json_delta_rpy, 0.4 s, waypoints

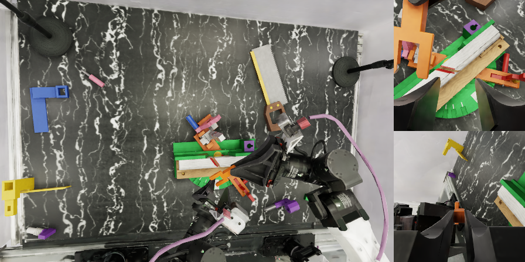R 344 -6 233, 18 96 -23, 39 -29 -87, 13. L 276 12 158, 71 -58 -40, -62 -78 4, 44. Camera 458 179 723, -6 -18 -98, 2 -98 18

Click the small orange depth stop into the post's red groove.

{"right": {"position": {"x": 111.3, "y": -42.8, "z": -43.8}, "rotation": {"roll": 13.5, "pitch": 15.3, "yaw": -1.4}, "grip": 0.00}, "left": {"position": {"x": 95.7, "y": 25.4, "z": -32.3}, "rotation": {"roll": -6.7, "pitch": -11.5, "yaw": -11.6}}}
